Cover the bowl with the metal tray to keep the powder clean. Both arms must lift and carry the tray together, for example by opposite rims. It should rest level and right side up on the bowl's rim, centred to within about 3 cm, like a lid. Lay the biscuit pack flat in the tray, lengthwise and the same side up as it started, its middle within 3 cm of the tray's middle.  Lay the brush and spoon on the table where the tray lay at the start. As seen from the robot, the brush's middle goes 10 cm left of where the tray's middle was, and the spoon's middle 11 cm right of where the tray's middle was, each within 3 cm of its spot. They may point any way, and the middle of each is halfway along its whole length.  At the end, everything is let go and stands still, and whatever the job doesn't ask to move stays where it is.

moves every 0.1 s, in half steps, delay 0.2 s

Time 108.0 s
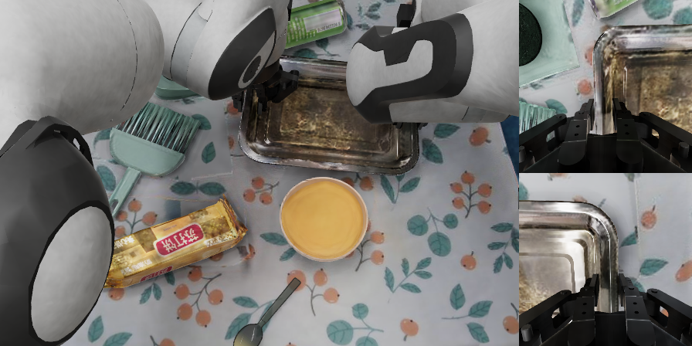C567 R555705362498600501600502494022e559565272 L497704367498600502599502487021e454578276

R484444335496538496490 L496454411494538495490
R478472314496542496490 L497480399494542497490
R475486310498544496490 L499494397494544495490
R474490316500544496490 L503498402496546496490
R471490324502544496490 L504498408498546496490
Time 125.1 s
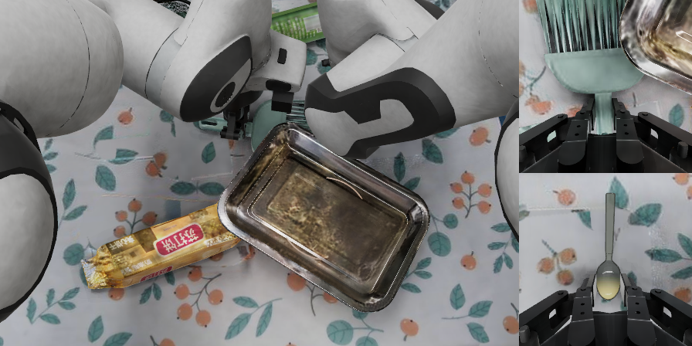C567 R543715365523597501505500400027e558573284 L493715362500600500484500401019e447581281

hold
R500500500498500500523 L498500498500500500521
R500500500498500500523 L498500498500500500521
R500500498498500500523 L498500498500500500521
R500500498498500500515 L498500498500500500513
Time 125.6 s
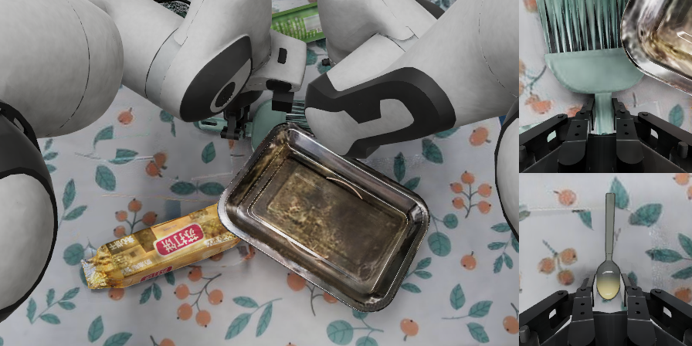C567 R543715365522597502505500400035e558573284 L493715362500600500485500401027e447581281

R500474498498500500507 L498474498500500500505
R500448498 L498448498
R520406498497500506500 L479416471500490500500
R539370496496500514500 L460390445500482500500
R583358493497500526500 L429400395500466500500
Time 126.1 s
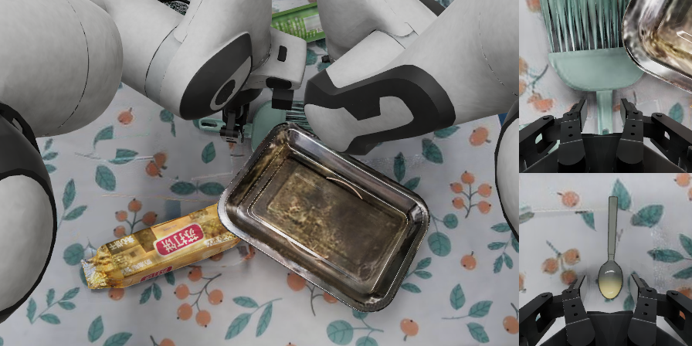C567 R543712367523597502505500400050e560572282 L493712363499600500486500401040e446578277

R620360491496498536500 L402422352500454500500
R619390481496498536500 L394446315498446500540
R602418473497498530500 L398462297500442498540
R552454470498496520500 L412472293504440498540
R508478469497496512500 L424476294506440499533
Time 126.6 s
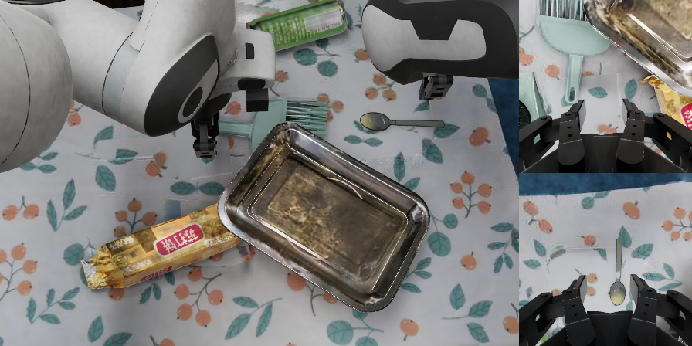C567 R563690371505600501503501400050e567564273 L479699344499600497512497401051e445565261

R481492470497496508500 L444500337508454501524
R475494473497496506500 L459522381510468501515
R483494476497496506500 L473522433510482501506
R490492479 L488518466508490499500
R496490481 L493506487506494499500
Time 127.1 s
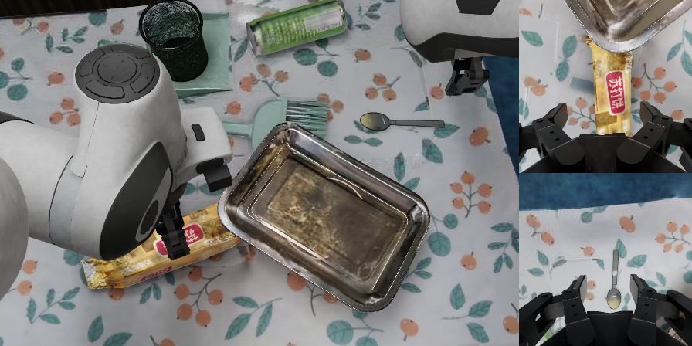C567 R565689369501600500505500400050e570562269 L470701317499600497537498407084e446555242

R500490484 L496500498506496499500
R501492490 L496498498506498499500
R501496494 L496498498506500499500
L496498496
L497498494
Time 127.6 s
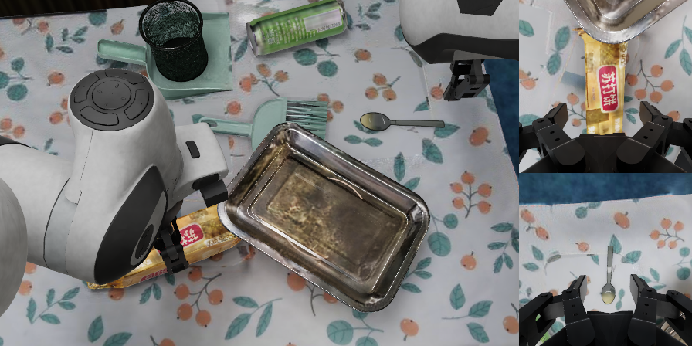C567 R564687367500600500506500400050e569561267 L470702316500600499539499408084e446555241

R500504504 L496498496
R500504504
R500502504
R500502504
R500502504
